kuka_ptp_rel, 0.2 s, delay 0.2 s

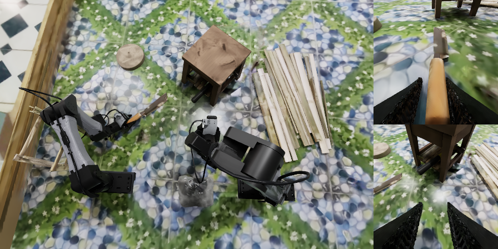R joints 60 125 34 30 41 50, 260 -91 217, 76 -3 -65, -3 -100 1, 49. L joints 32 179 66 42 57 69, 330 340 22, 59 -63 -51, -73 -68 -2, 46. Camera 81 -17 1005, 22 3 -97, 4 -100 -2

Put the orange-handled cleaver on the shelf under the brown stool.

R: GRIP(50.0)
L: PTP_REL {A1 -0.04, A2 -2.94, A3 -1.95, A4 -0.84, A5 0.09, A6 -0.07}
L: GRIP(0.0)
